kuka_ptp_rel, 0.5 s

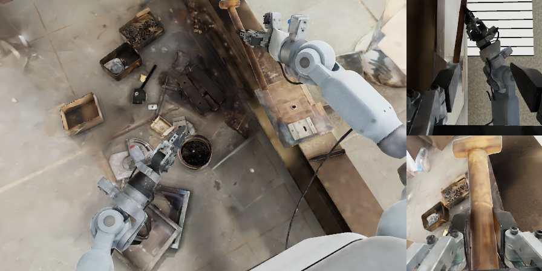R joints -45 46 10 83 79 -26 11, 667 -354 301, 83 18 -53, -8 -90 -43, 23. L joints 56 -49 12 -97 -117 23 17, 436 -42 357, 45 -89 0, 0 0 100, 55. Camera 146 51 1206, 29 -15 -95, -46 -89 0

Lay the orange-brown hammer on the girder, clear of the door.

R: PTP_REL {A1 21.71, A2 4.71, A3 -21.34, A4 -24.47, A5 -18.94, A6 -0.60, A7 -6.55}
R: GRIP(0.0)
L: PTP_REL {A1 -0.19, A2 0.20, A3 0.38, A4 0.00, A5 -0.13, A6 -0.27, A7 0.17}
L: GRIP(56.1)
